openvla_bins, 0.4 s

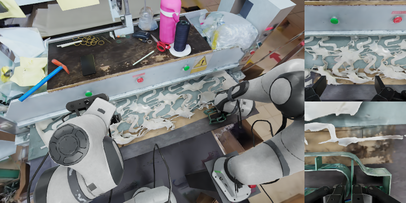R 489 86 1034, 1 48 88, 96 -25 12, 11. L -199 79 600, -15 1 99, 95 -27 15, 88. Camera 1010, 0 -48 -88

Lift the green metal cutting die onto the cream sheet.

128 128 127 129 128 128 1 128 128 128 128 128 128 255
